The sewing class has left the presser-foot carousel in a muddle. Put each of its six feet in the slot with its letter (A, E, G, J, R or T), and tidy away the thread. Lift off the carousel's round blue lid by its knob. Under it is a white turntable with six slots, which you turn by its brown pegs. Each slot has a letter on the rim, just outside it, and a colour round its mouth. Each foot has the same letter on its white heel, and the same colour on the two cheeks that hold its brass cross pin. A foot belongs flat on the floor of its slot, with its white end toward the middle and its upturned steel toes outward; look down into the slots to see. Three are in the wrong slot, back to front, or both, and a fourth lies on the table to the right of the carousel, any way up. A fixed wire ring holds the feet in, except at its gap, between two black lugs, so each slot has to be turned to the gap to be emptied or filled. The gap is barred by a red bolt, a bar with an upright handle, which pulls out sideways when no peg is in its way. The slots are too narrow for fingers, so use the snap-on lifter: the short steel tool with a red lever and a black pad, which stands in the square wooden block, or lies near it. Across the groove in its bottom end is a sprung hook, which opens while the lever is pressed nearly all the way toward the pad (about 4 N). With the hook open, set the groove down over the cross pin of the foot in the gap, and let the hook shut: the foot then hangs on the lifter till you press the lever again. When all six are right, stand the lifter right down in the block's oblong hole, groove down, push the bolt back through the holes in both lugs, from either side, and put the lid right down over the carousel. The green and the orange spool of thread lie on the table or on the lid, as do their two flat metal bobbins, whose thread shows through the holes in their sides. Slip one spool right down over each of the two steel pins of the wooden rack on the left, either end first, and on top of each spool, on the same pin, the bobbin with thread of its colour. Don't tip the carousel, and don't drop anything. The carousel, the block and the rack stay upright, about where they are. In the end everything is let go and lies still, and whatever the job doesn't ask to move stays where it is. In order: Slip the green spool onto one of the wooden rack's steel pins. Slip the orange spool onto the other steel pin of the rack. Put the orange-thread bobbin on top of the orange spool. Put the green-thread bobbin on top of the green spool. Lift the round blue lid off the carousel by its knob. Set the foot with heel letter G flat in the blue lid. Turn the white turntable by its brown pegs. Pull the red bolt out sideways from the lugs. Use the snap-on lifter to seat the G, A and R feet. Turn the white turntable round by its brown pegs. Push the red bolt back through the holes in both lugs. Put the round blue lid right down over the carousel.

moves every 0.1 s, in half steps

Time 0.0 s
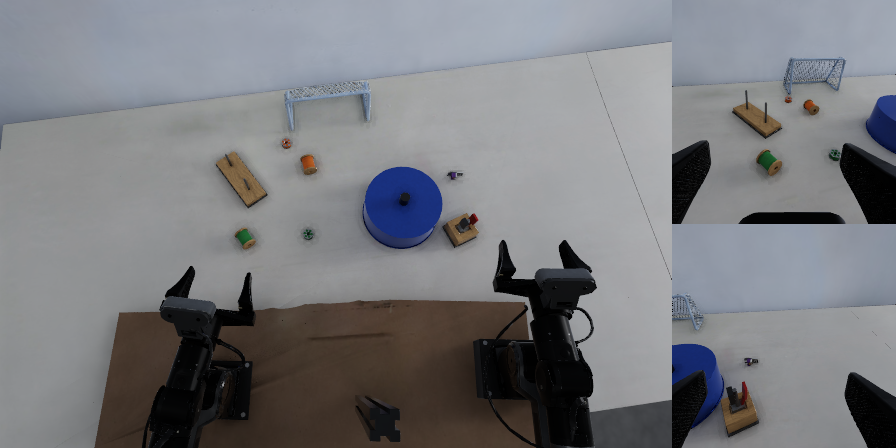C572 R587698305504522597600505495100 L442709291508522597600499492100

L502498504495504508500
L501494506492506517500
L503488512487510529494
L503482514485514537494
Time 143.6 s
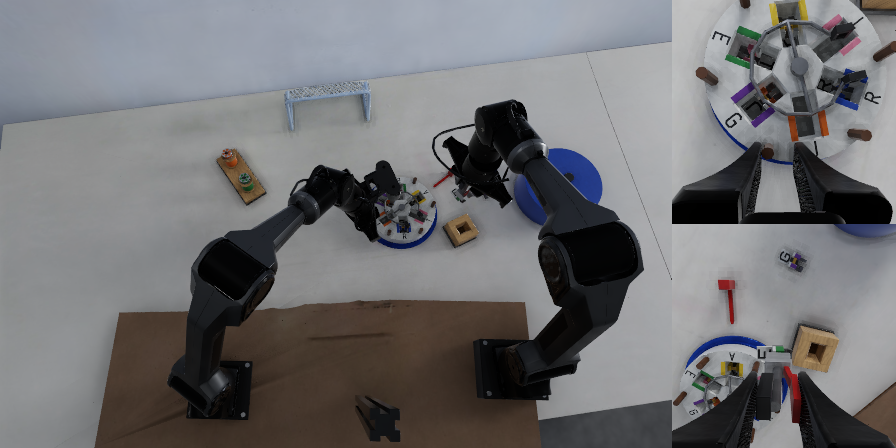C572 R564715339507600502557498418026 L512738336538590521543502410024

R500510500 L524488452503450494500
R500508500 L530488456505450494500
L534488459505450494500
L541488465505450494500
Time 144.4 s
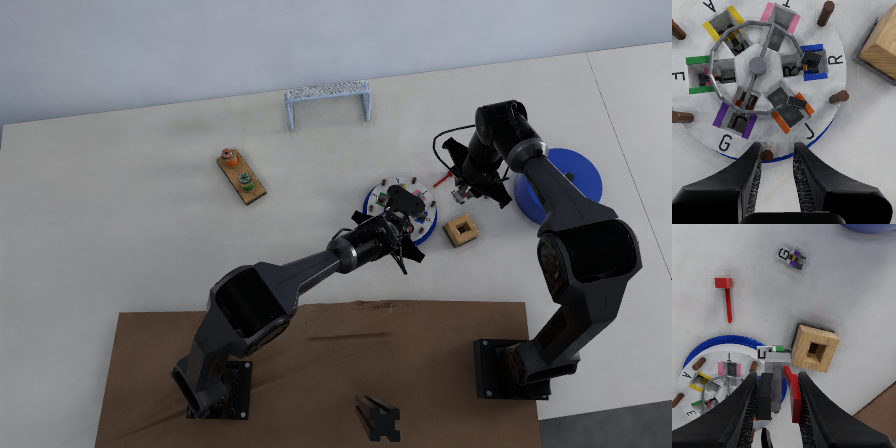C572 R564716338506600501557497418026 L525737321520590539585504448024

L555494493502450496500
L552494499500454496500
L548494502500456496500
L530496505500472498500
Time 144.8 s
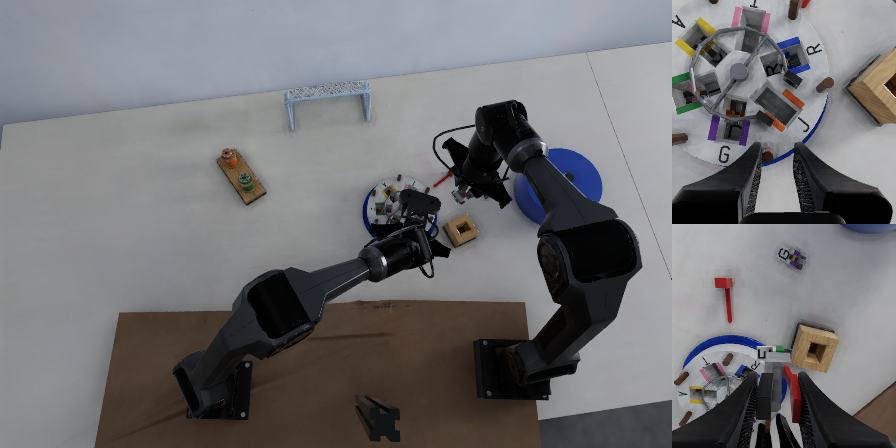C572 R564716338506600501557497418026 L533737319510590543596503472024

L514496503502486498500
R481500492 L485478487
R459500484 L466460471
R461500485 L468460473
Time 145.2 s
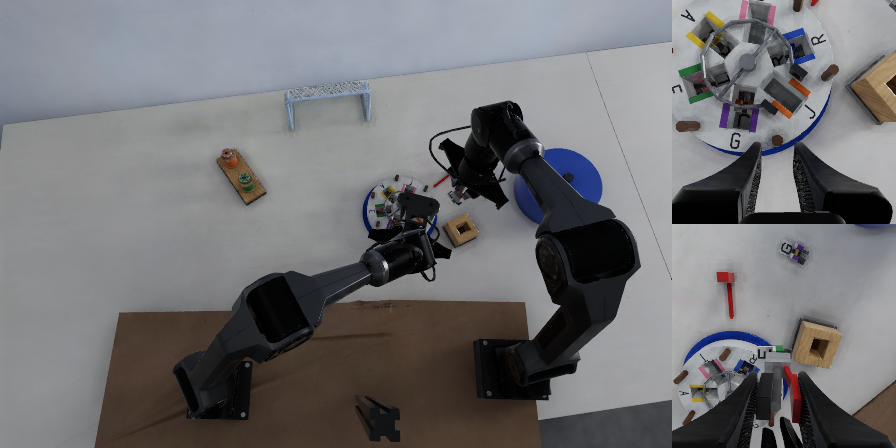C572 R561716338506600501558497418026 L531734316508590544597504476024

R446498475 L456468470
R433498466498500500500 L443480465
R433498466 L439488464
R433500466 L454490472
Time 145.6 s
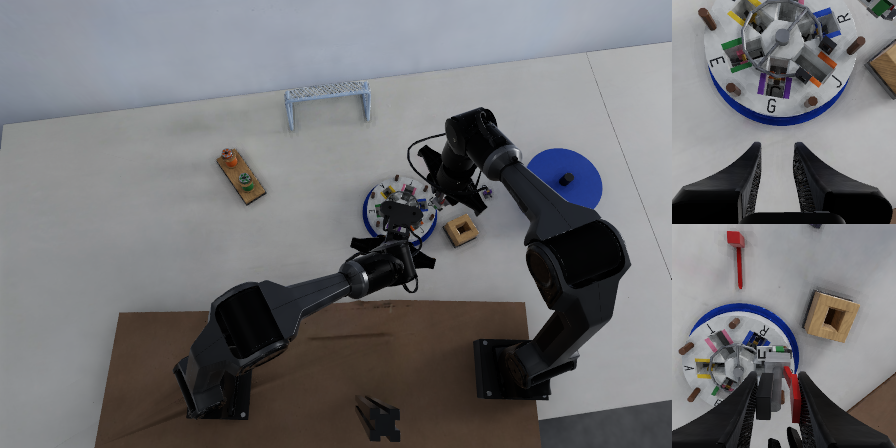C572 R550716334506600501558497419026 L522732311506590544597505476024

R439502466 L468488479
R446502469 L477488484
R456502474500500500500 L483490488
R475512484 L489490491
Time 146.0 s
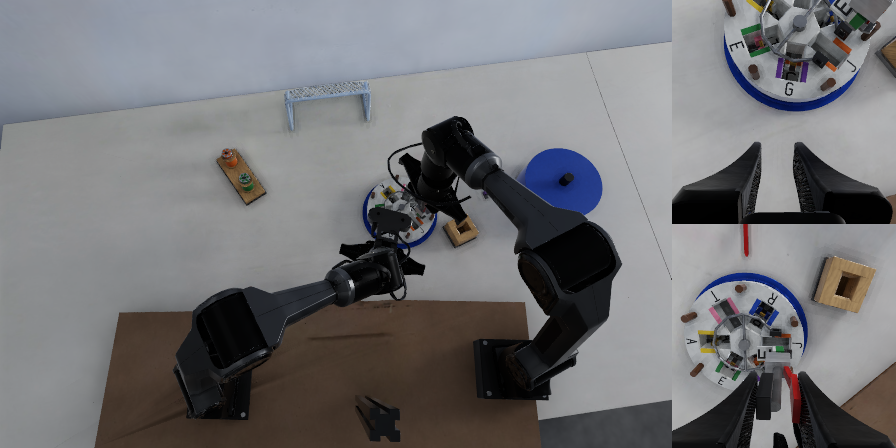C572 R542716330506600500558497419026 L518731308507590544597504477024

R489520491 L493492493
R497526492 L494492495
R499528492 L494492495
R499526492 L496492498
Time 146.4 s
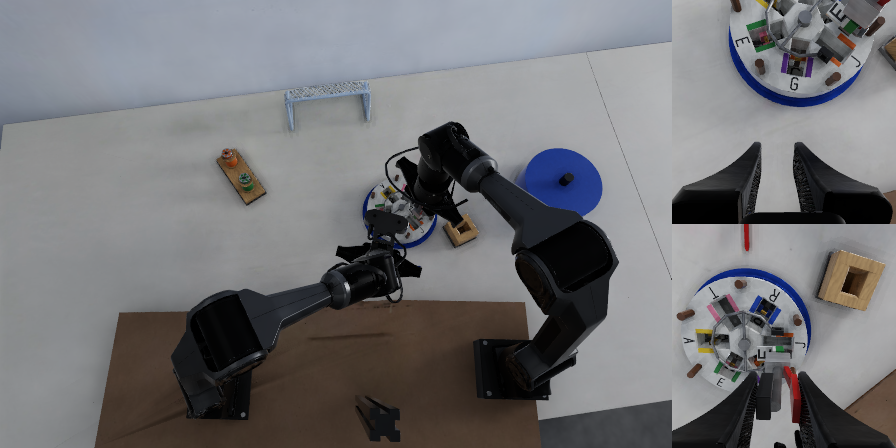C572 R541719330505600501558498419026 L516731307507590544597504477024

R499518492 L498492498
R499516492 L500492500
R499518492 L502492500
R499520492 L502492500
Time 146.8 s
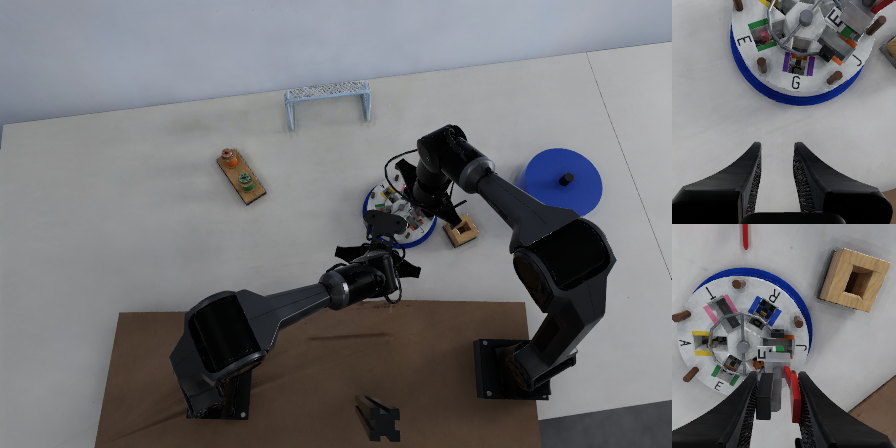C572 R541721330505600501558498419026 L516731307507589544597504476024

R501516492 L502494500
R501510492 L502494500
R501508492
R501506492
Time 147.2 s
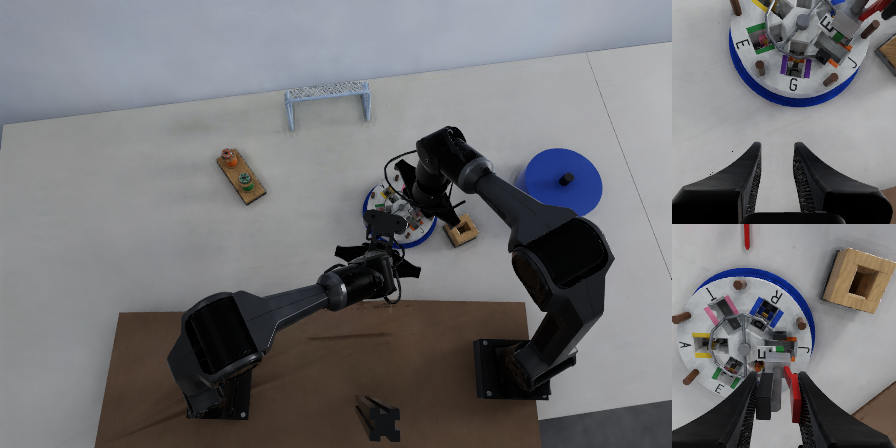C572 R541722331505600502558498419026 L516730307509589545597503476024

R501506490
R501506490
R501506492
R500502496
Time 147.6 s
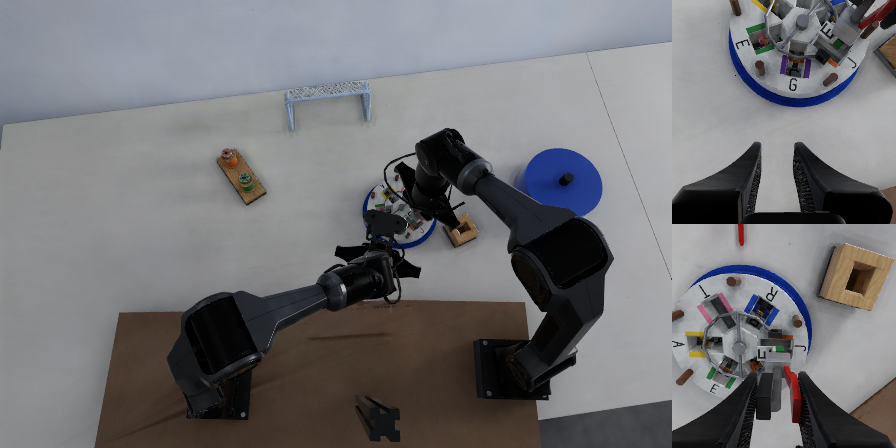C572 R541723329506600500558497419026 L516730307509589545597503476024

hold
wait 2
R500504500
R500508500
R500512502
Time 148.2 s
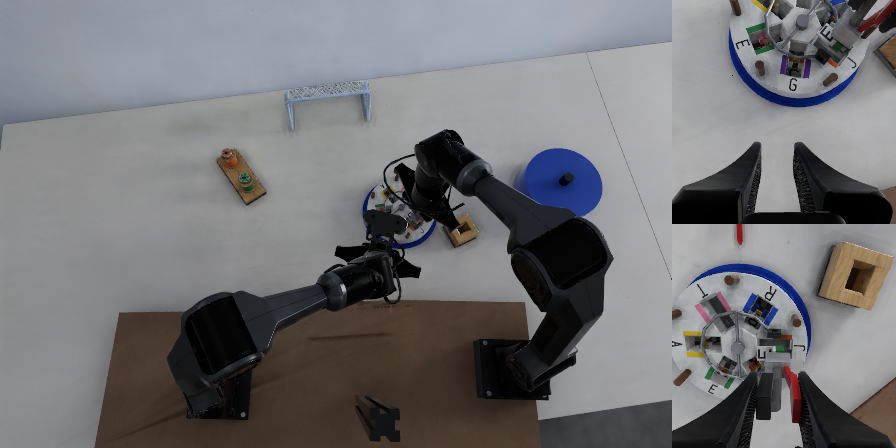C572 R541724329506600500558497419026 L516730307509589545597503476024

R500516502
R500514502
R502514500
R502516500
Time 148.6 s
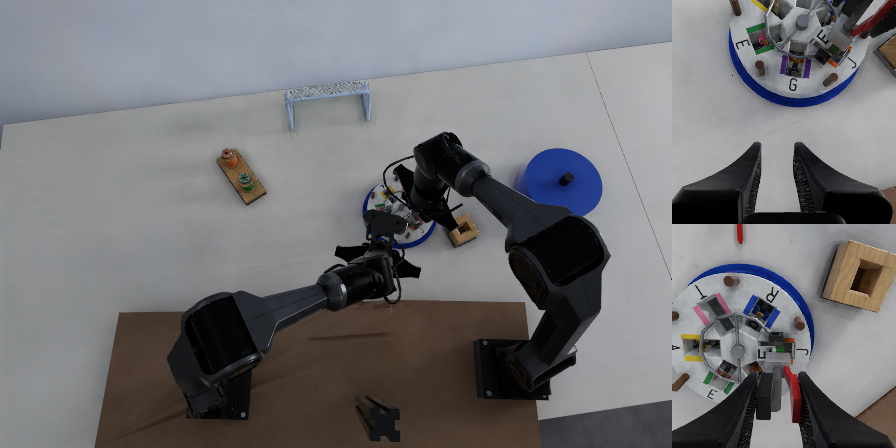C572 R541726330506600501558497419026 L516730307509589545597503476024

R500514500
R500514500
R500516502502502498500
R500514500
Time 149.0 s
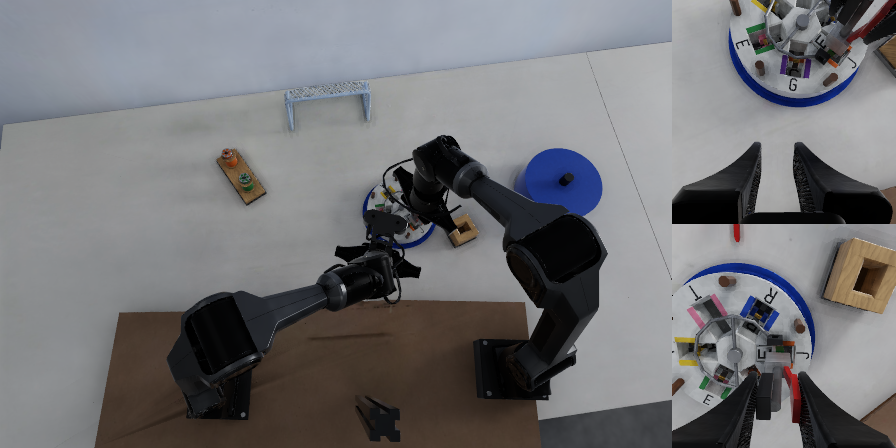C572 R541728329506600501558497418026 L516730307509589545597503476024

R500514500
R502516500
R500512502
R500514500
